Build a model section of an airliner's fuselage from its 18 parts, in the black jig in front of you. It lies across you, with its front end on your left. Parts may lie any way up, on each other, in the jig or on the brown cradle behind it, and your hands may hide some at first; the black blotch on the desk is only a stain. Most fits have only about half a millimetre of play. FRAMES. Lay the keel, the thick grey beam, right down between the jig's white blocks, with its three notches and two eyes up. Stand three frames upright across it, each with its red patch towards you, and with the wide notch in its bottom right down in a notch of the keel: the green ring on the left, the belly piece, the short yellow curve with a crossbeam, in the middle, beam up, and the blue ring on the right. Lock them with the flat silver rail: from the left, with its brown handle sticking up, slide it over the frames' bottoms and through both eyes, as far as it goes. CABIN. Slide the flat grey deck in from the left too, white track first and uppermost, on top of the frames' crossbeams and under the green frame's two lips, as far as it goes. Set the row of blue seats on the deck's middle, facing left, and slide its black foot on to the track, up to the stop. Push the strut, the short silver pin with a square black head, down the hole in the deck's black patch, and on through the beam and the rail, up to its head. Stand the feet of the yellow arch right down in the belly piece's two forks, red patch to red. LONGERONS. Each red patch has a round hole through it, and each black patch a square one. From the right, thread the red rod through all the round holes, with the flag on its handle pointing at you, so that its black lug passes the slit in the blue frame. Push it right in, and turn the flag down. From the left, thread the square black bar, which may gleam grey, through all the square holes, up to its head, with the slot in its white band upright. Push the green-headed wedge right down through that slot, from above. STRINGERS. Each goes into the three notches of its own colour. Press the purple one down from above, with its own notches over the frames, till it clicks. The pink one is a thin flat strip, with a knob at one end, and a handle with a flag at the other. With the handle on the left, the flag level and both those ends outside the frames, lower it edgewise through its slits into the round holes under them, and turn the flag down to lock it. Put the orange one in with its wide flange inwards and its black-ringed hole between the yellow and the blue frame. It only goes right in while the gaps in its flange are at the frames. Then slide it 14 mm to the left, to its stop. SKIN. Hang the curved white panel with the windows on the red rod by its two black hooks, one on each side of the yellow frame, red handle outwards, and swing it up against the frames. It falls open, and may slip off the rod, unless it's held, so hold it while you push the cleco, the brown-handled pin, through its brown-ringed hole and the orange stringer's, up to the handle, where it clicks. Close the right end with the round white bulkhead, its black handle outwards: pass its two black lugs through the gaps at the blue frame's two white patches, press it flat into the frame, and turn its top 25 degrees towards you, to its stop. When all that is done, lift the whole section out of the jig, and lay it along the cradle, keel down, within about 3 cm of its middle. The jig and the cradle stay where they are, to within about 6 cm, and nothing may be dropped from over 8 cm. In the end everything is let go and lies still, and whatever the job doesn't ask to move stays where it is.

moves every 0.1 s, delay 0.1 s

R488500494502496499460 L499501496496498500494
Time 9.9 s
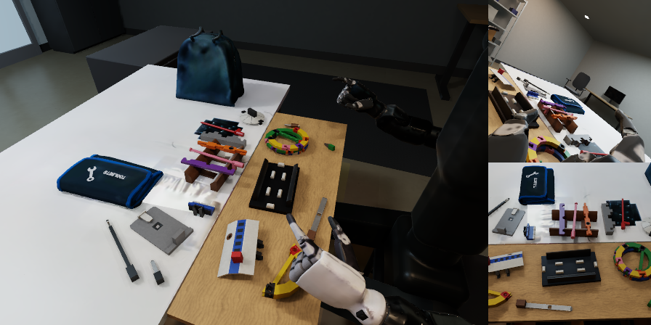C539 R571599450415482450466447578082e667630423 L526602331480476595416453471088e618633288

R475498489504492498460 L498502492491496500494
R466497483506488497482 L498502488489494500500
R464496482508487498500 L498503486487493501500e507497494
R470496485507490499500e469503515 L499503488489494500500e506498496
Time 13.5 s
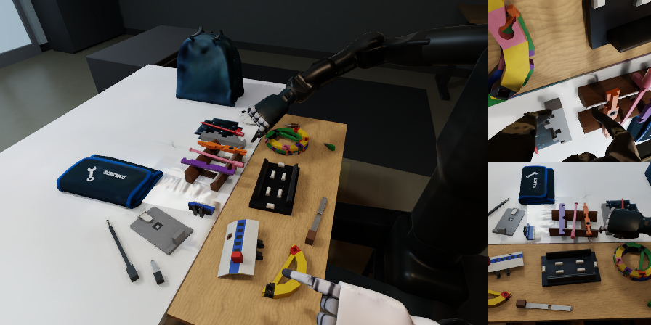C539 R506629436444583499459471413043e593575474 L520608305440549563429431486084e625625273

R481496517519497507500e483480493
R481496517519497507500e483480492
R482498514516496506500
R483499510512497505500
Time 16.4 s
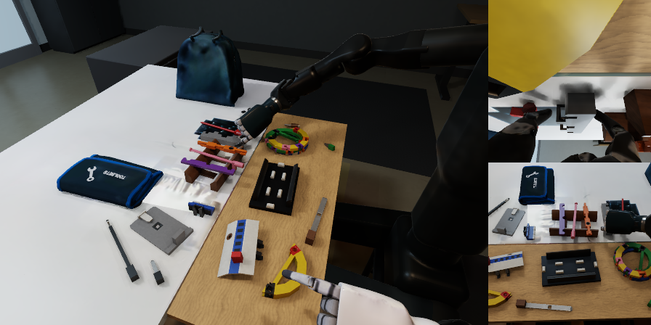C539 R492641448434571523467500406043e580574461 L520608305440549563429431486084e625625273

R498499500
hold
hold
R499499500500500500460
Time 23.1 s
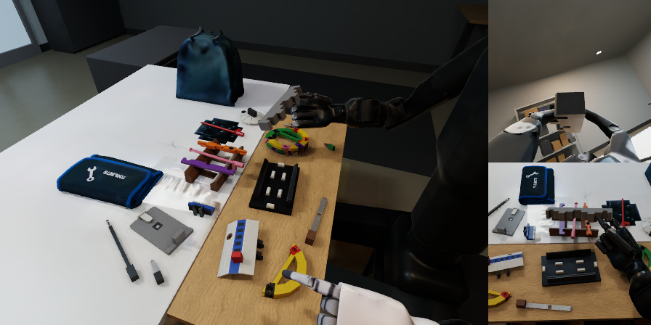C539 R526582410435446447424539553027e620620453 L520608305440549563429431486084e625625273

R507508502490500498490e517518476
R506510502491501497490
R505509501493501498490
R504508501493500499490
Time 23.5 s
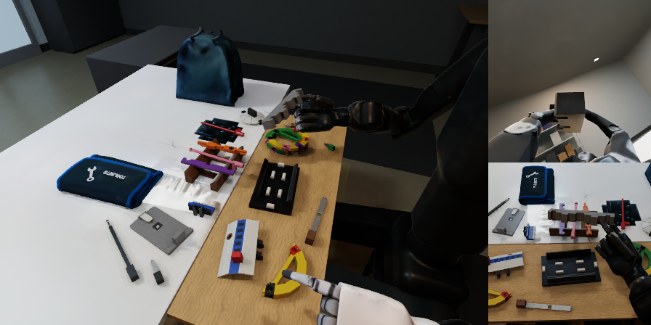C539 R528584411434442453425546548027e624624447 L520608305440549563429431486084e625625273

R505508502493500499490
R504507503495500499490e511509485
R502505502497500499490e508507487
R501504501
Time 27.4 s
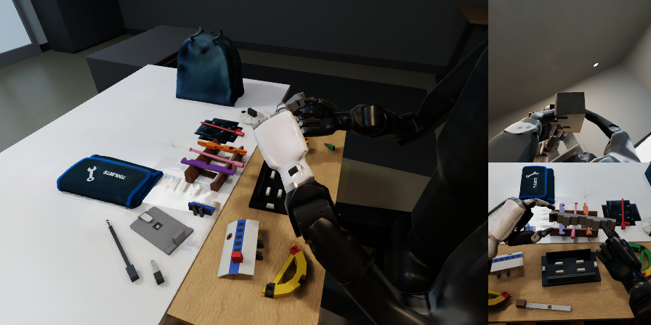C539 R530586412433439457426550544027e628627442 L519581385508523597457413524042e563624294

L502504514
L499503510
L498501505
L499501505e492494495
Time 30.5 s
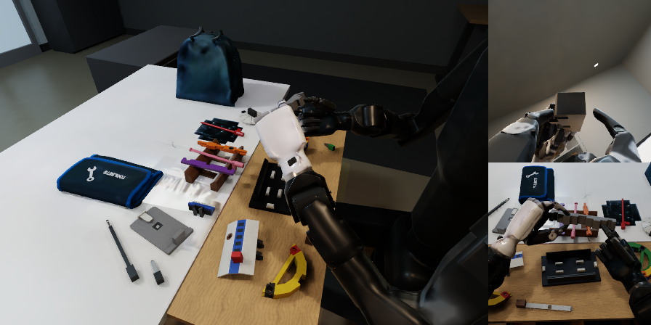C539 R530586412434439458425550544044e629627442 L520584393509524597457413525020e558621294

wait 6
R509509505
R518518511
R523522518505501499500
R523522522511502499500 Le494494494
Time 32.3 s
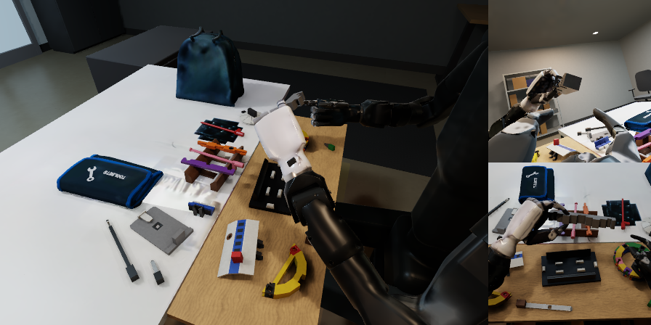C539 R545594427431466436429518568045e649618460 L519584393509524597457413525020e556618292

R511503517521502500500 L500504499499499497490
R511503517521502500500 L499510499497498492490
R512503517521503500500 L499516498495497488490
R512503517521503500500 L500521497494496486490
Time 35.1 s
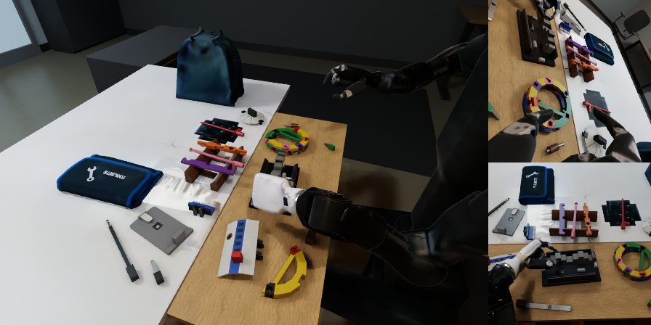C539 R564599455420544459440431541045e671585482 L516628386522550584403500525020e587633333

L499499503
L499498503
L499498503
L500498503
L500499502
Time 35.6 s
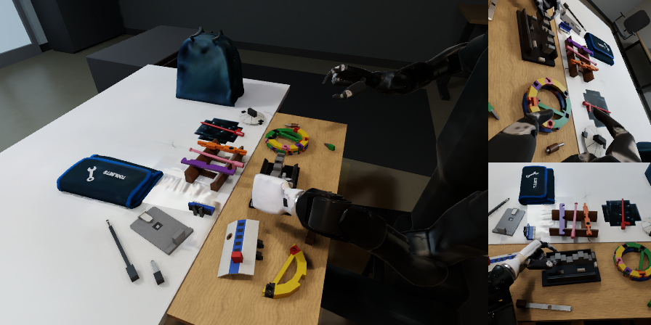C539 R564599455420544459440431541045e671585482 L515628387521550584403499525020e587633333

hold
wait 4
L501501500
L501503500
L501504500
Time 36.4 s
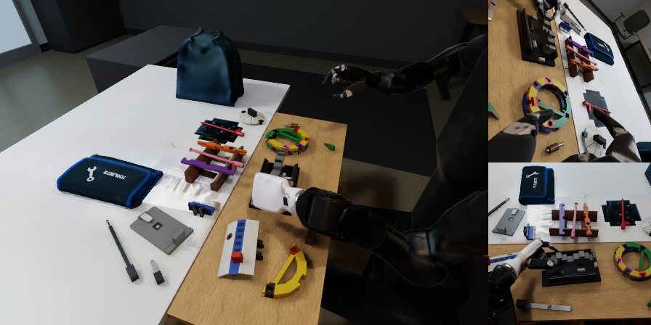C539 R564599455420545459440431541045e671585482 L516628387521550584403499525020e587634333

L501504500
L502503499
L502503499499500499490
L501504499
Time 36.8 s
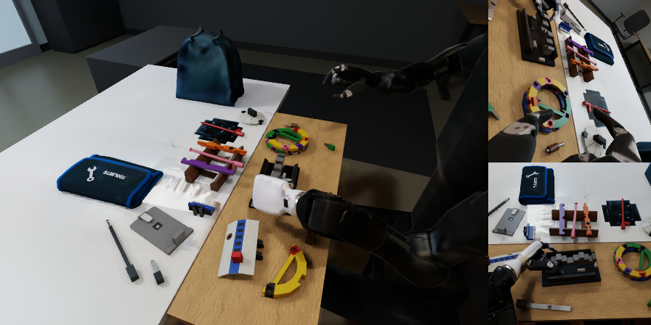C539 R564599455420545459440431541045e671585482 L516629387521550584403499525020e588634332

L501504500
L501504499
L501504499
L501504499e503500504
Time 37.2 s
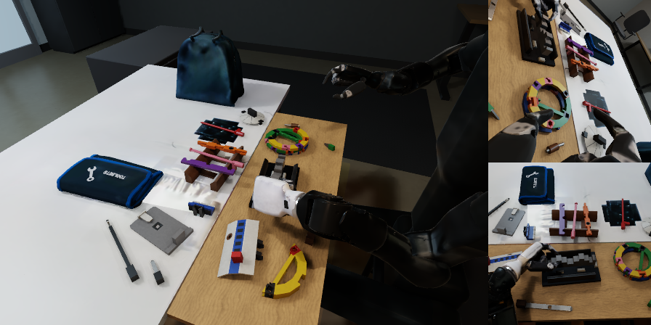C539 R564599455420545459440431541045e671585482 L516630387522550584403500525020e588634332

L500505499e503500504
L500505499
L500505499
L500504499
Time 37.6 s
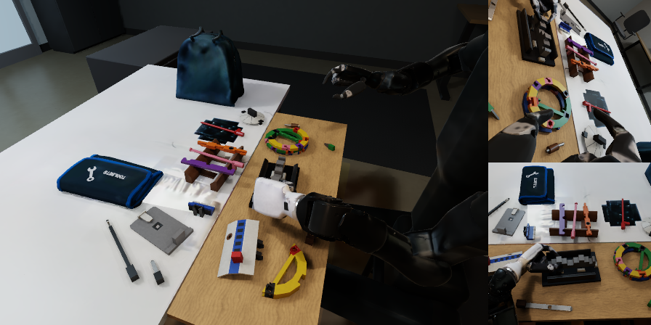C539 R564599455420545459440431541045e671585482 L516632387522550584403500525020e589634333

L500504500
L500504500
L500504500
L501504500
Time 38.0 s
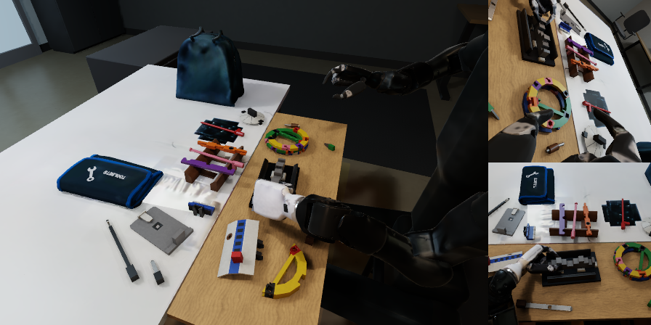C539 R564599455420545459440431541045e671585482 L516633387522550584403500525020e589634333

L500504500
L500504500
L501505500
L500500500
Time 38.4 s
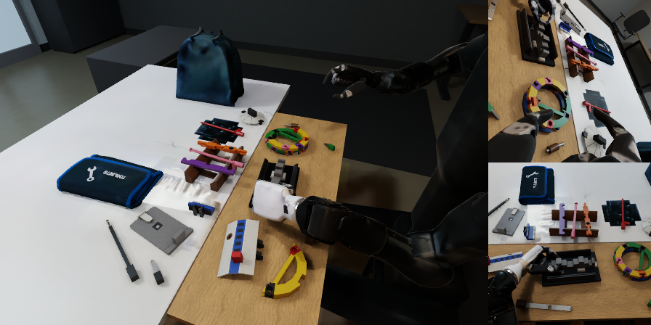C539 R564599455420545459440431541045e671585482 L516633387522550584403499525020e590634332

hold
hold
hold
hold
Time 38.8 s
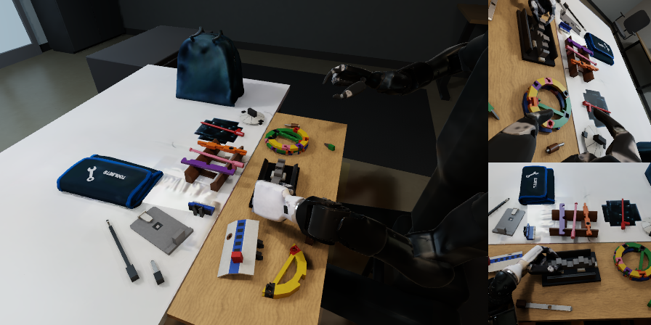C539 R564599455420545459440431541045e671585482 L516634387522550584403499525020e590634332

hold
hold
L500499499500500501490
L499497499
L499498499
L499498499
L500498499
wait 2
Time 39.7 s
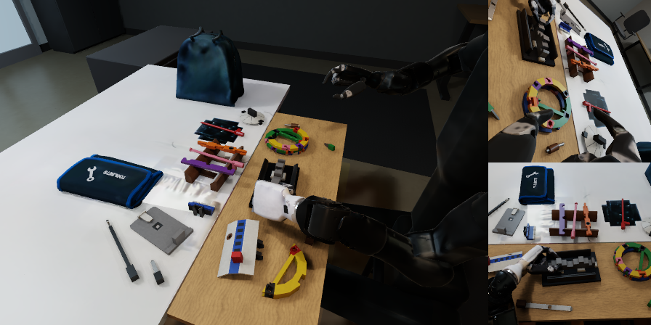C539 R564599455420545459440431541045e671585482 L516633387522550584403499525020e590634333

hold
hold
L501500500499500500490
L502501500
L501503499
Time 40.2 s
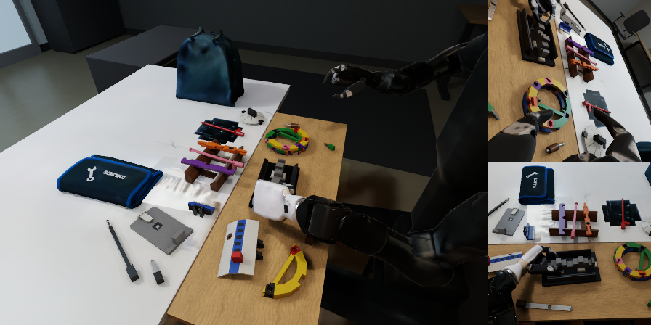C539 R564599455420545459440431541045e671585482 L516633386521551584403499525020e590634333

L500505499499499500490
L500506499
L500506499
L500507499
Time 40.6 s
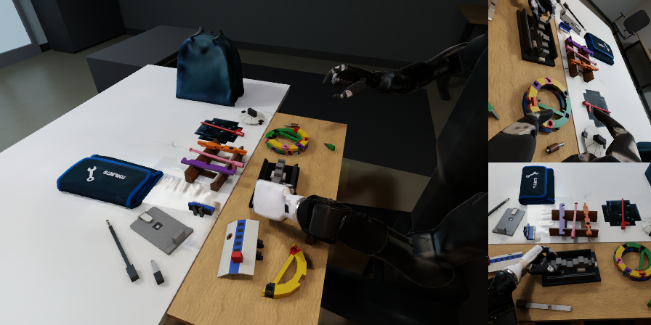C539 R564599455420545459440431541045e671585482 L516633387521551583403499525020e590634332

L500508499
L501508499
L501508499
L501507499
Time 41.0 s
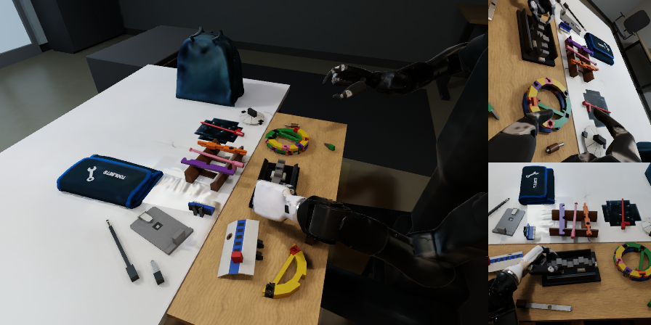C539 R564599455420545459440431541045e671585482 L516634387521551584403498525020e591634332

L500506499
L500505499
L501505499
L501505499
L501505499
L500504499
L501504499
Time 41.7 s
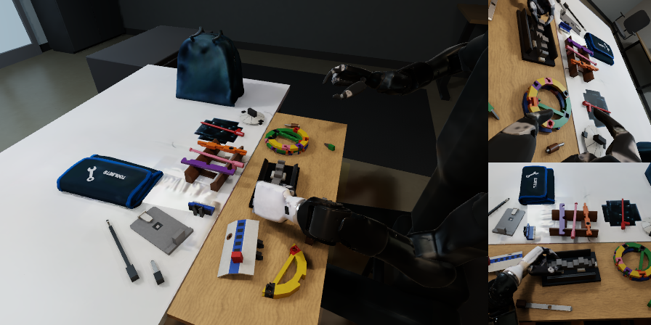C539 R564599455420544459440431541045e671585482 L516635387520551584403498525020e591634332

L500503499
L500503500
L500500500
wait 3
L499500500500500500531
L499500500500500500531
L500499500500500501521
L500496501501500501506
L500496501
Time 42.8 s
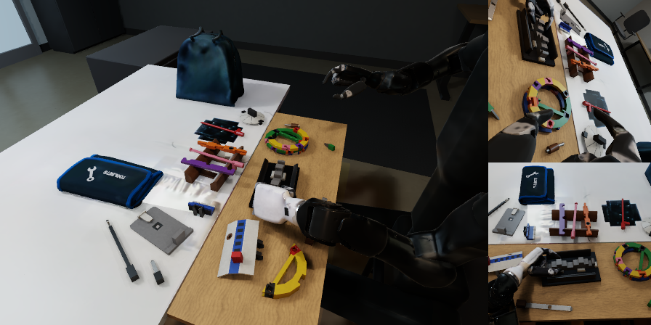C539 R564599455420544459440431541045e671585482 L517636386521552583403500524041e591634332

L500496501
L499497501
hold
hold
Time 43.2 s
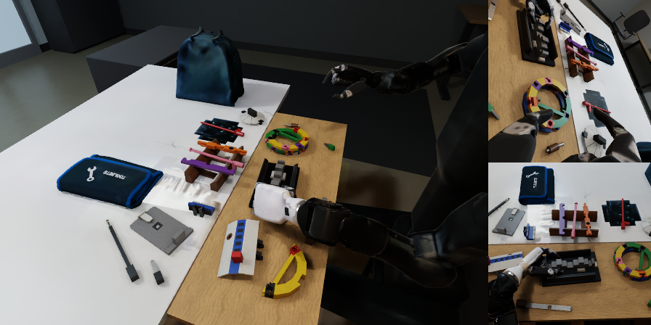C539 R564599455420544459440431541045e671585482 L516636386520552583403499524042e590634332

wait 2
L498489492
L496478485
L493476473498501503518
L492480465495503505518
L493488466494502504510
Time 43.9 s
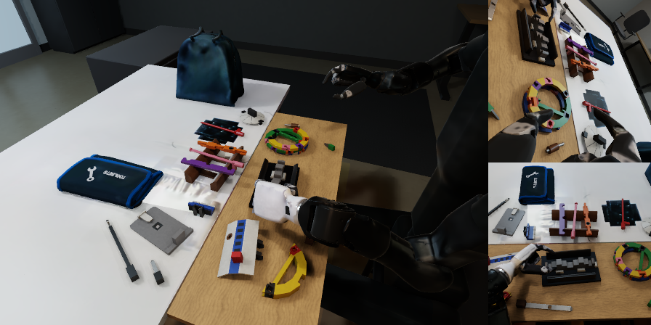C539 R564599455420544459440431541045e671585482 L516629379523553582404499528056e586634327

L494495464493502504500
L497501463492505504500
L497505458491505504500
L496504468493503503500
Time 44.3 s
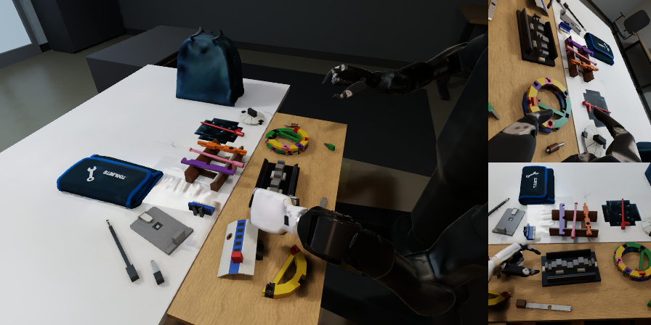C539 R564599455420544459440431541045e671585482 L515627366525560576406496534057e581634316

L497505468493503503500e493496457
L499505465492505503500e493493448
L498509455489504504500
L497508466491502502500
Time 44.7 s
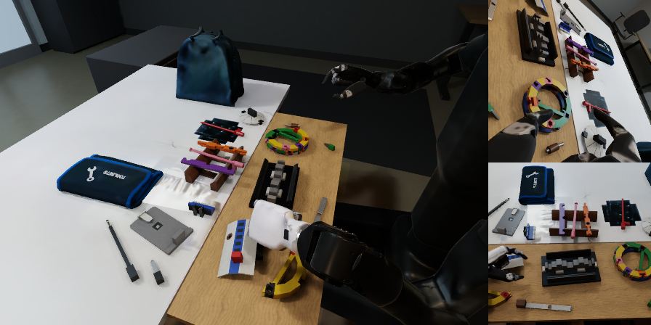C539 R564599455420544459440431541045e671585482 L515628354527568569409495540057e578632301

L498507468492503502500e497488455
L499506465492505503500e497483447
L498509454489505504500
L498508465491502502500
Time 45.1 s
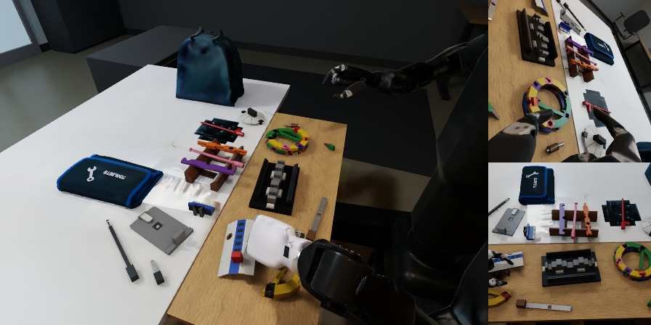C539 R564599455420544459440431541045e671585482 L515629345528573562411495546057e577628287

L498506468492502502500e500480460
L499505465492505503500e501475453
L499508456489505503500
L498507465492502502500
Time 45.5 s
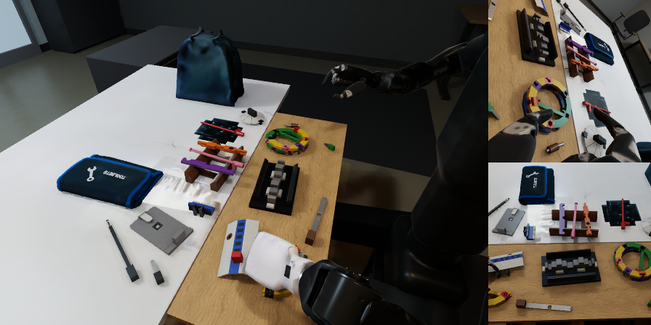C539 R564599455420544459440431541045e671585482 L515631330528581551415497552057e577620271

L499507473494502502500e504479470
L501509477495503502500e504478471
L502511475493503501500
L502509479494502500500
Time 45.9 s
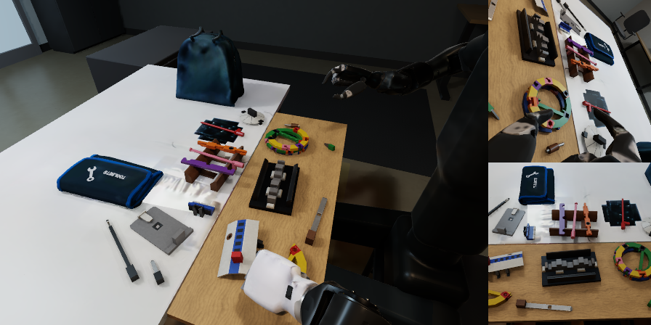C539 R564599455420544459440431541045e671585482 L515632323527584546417497555057e578615262

L501505488497501500500
L501506496
L502508501e502495494
L502509503e503496495
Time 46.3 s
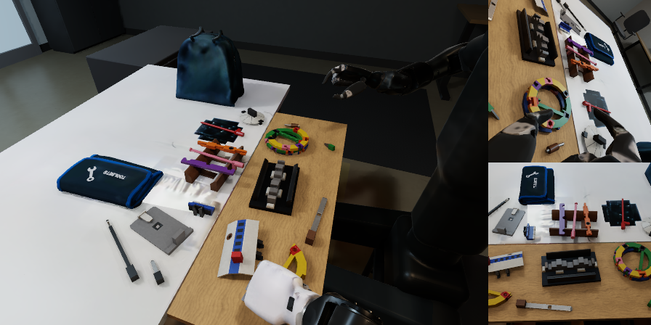C539 R564599455420544459440431541046e671585482 L515634320527586543418498556057e579613259

L504510500
L502508500
L502508501
L501506502
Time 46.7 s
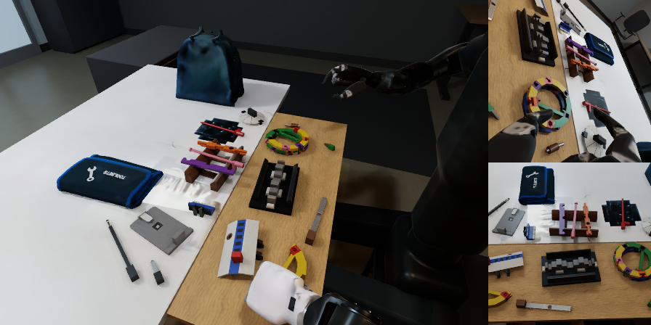C539 R564599455420544459440431541046e671585482 L516637320528586543418498557057e580612258

L501504501
L500502500
L500502500
hold
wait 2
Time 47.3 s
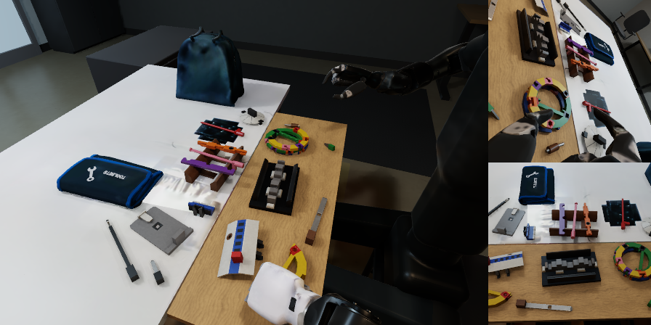C539 R564599455420544459440431541046e671585482 L517638321528586543417499556057e581613259

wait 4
L500502501
L501504502
L502505503
L503505503
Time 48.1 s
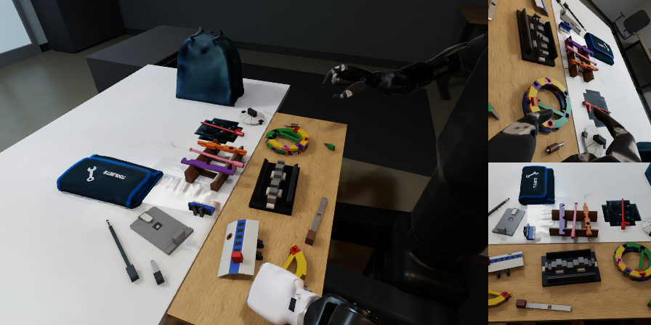C539 R564599455420544459440431541046e671585482 L517640321527586542417499556057e581613259

L502505503
L502505503
L502505503
L502505502
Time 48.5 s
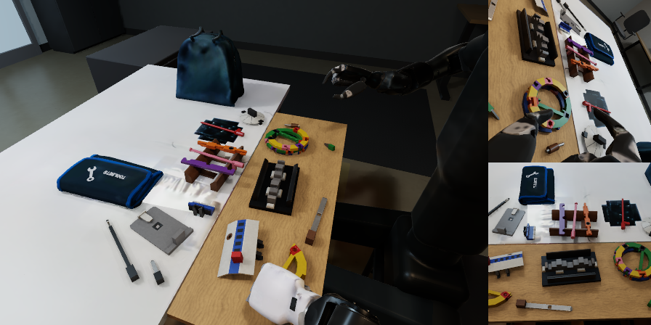C539 R564599455420544459440431541046e671585482 L517641322528586542417499556057e582614260

L502505502
L502506502
L502504502
L501502501
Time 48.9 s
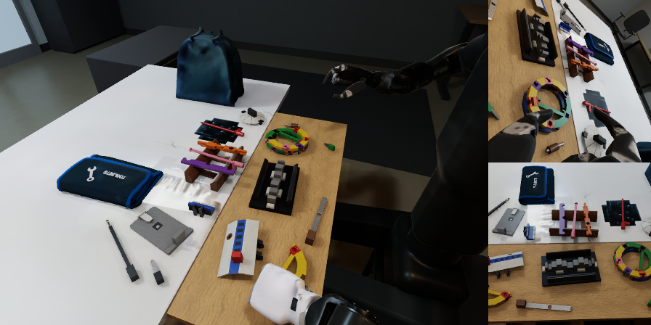C539 R564599455420544459440431541046e671585482 L518643323528586542417499556057e582615261

hold
hold
L500500500500501500460
L500500500500501500460
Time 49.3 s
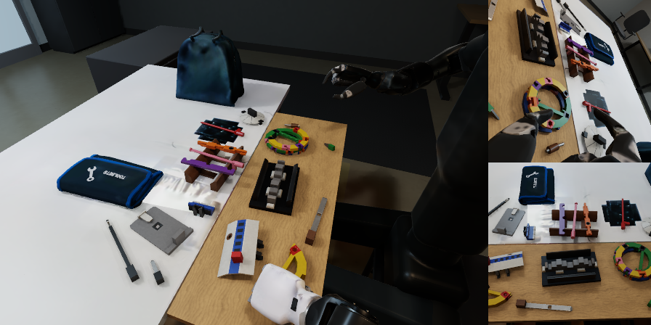C539 R564599455420544459440431541046e671585482 L518643323527586543417498556052e583615261

L500500500500500500460
L500500500500500500460
L500500500500500500460
hold
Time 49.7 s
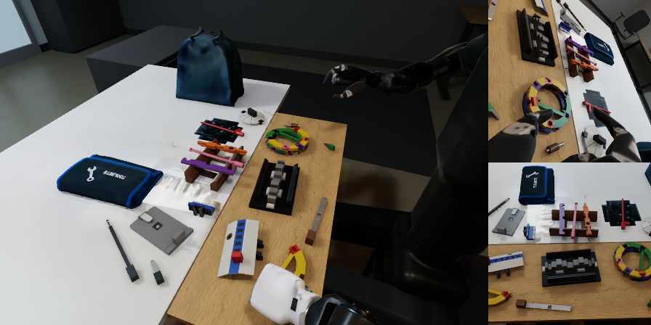C539 R564599455420544459440431541046e671585482 L518643323527586543418498557047e582615261

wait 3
R495496494499496498490 L500487500
R489493489499492496490 L499473499
R483487484500488496495 L500465508503502498490
R479482482500486496500 L497461514505503497490
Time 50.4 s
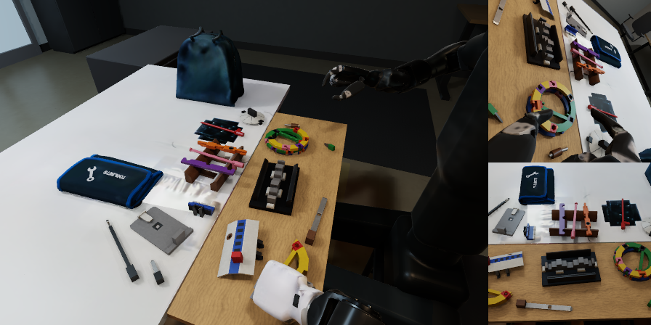C539 R561598452427548451433436536041e668583484 L519637324531584544418500557047e580614260

R483484487501490498500 L497472513504503498490
R481482487501489499500 L498477520506504496490e480491501
R479484482499486496500 L501479528509505492490e476492505
R481484486500489498500 L499484523507505494490
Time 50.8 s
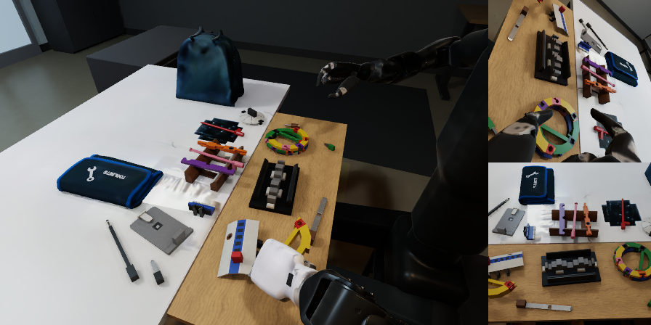C539 R555595446440553440423442525041e659581487 L521628333541576550421502562047e574612261

R480481486500489498500 L497483524508504494490
R479482481499486496500 L499481529510505491490
R481483485500488498500 L499484526509505492490e480495510
R479480484500488498500 L499483527509505492490e479494510
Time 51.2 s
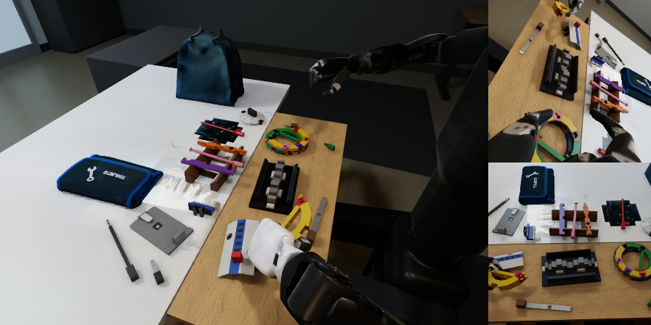C539 R549590441453556431417446513041e648579489 L521623343552565555426503567047e566611266

R477482481499486496500 L500482529509505491490
R480482483499489498500 L498483524508504493490
R479480482499488499500 L500482527509505493490
R478482479499486496500 L501482531510505490490e481497517
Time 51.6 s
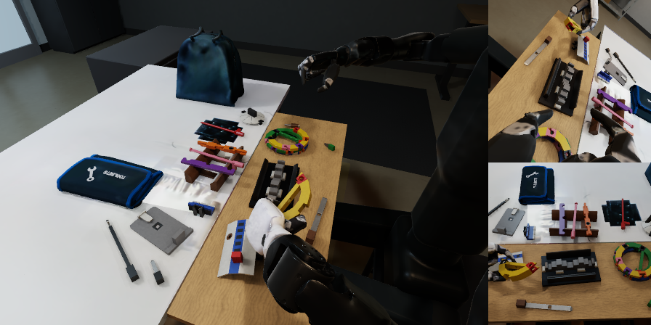C539 R543586435470558424412453500041e636578490 L521617351562552558430504571047e560610271

R480483483499489498500 L501484527509505492490e483495512
R479481482499488498500 L499485526508504493490
R479482479499485496500 L500481530510505491490
R480484482499488497500 L501483527509505492490
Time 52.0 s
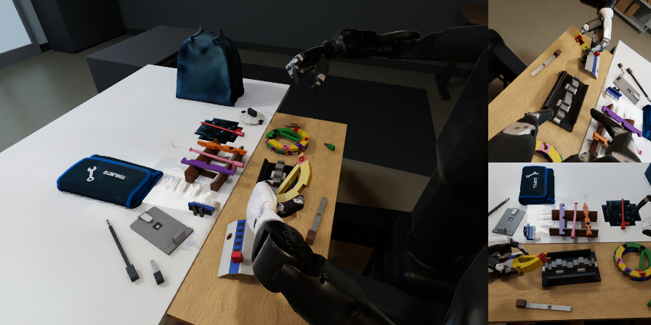C539 R537583430485558420409459488041e624576488 L522613360571538559435504576047e555610276

R479481480499488498500 L502483528509505492490e485498520
R478482478499486496500 L502481531511505490490e485498522
R481484480499489497500 L500485525508504493490
R481483481499489498500e461497481 L501484527509505492490
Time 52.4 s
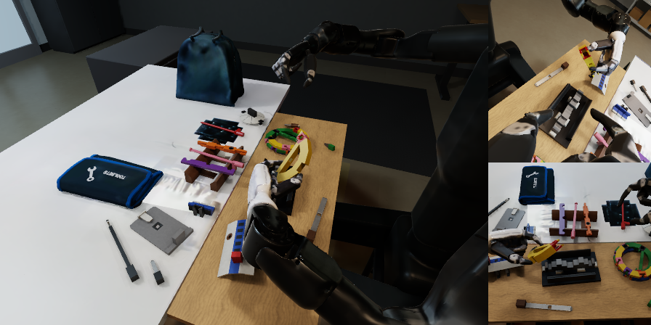C539 R529578423503557418410466472041e607574483 L524606372580520557441502581047e550611286

R483485481499487497500e459496477 L502481531511506490490
R483486483498491498500 L502483527509505492490e489499524
R486486483499492499500 L504482529509505492490e489498524
R489489486499492498500 L502483529509505492490
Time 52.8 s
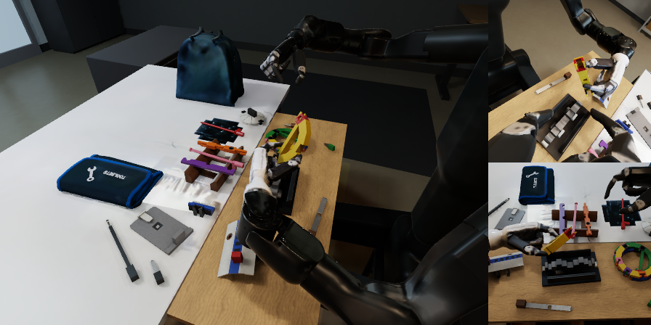C539 R525574419517556419413470461041e596572477 L525601382585503553447500585047e547612296

R491491489499494499500 L500484526509504493490
R495494491500497500500 L502485524508504493490
R498496495 L503486520507504494490
R499498498e496505495 L503488517507504495490
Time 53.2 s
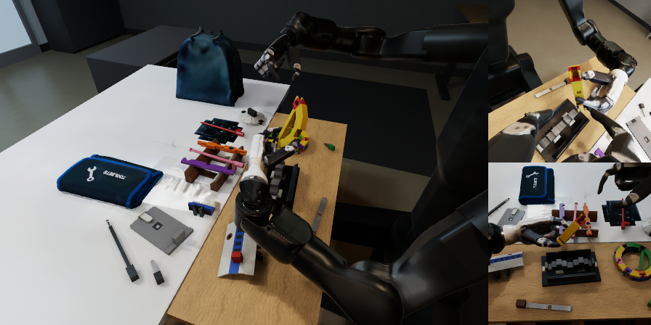C539 R522572417521555419415470457041e591571474 L525596391586489549450496587047e545612304

R500499498e497507495 L502489514506503496490e494496513
R500498497 L501492510504502497490e494495506
R500501498 L500494508502501498490
L499494507502501498490
